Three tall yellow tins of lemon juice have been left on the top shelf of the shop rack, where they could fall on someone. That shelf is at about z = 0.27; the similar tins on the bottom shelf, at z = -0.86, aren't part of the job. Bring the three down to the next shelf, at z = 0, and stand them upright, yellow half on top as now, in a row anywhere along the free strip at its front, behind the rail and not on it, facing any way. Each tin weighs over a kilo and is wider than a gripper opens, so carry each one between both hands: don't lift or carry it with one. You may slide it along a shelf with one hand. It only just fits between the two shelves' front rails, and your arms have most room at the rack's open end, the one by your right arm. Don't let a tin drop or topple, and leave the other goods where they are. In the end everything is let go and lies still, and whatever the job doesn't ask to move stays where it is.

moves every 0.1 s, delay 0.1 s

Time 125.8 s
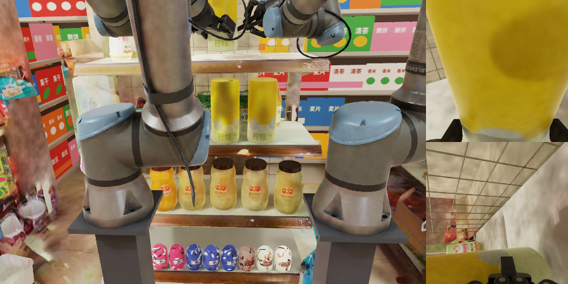C521 R523505522424538553537592487000 L509511513542548577587500451087

R507500484 L512498485
R507500485 L511498486
R506500484 L511498485
R507500484 L511499485
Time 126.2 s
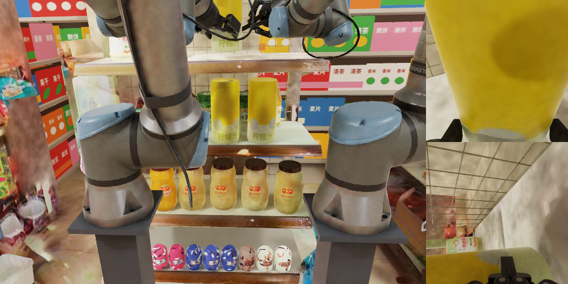C521 R526505517424538552538592487000 L512511508542548577587500451087

R507500484 L511499485501500500490
R507500484 L511498485
R507500484 L511498485
R508500483 L511498485
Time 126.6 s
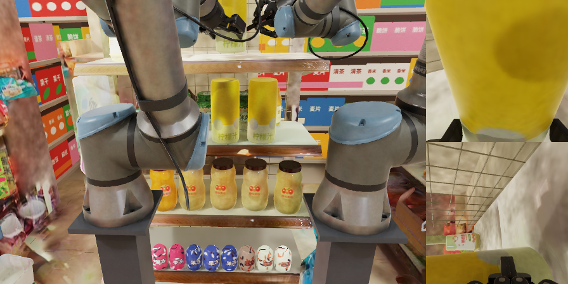C521 R529505512424538552538592487000 L515511503542548577588501452087

R507500485 L511498486
R507500485 L511498486
R507500485 L510498486
R507500483 L511498485
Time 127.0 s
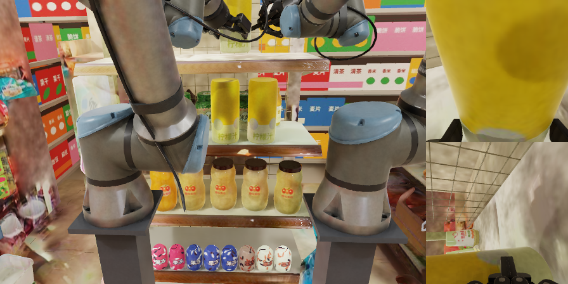C521 R532505508424538552538592487000 L518511498542548577588501452087

R507500483500498500500 L511499485
R507501484 L511499485
R507500484 L511498485500500499490
R507500484 L510498485
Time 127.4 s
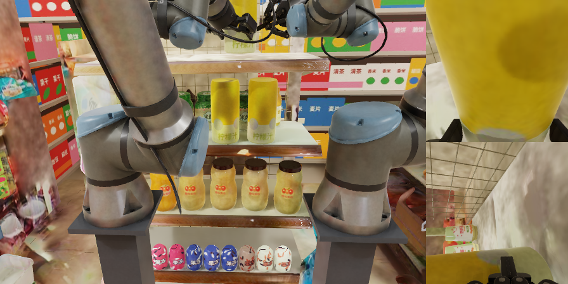C521 R535505503423538551538592488000 L521511493542548577588501452087

R507500484 L510498485
R506500484 L509498485
R506500484 L509498485
R507500483 L510498485
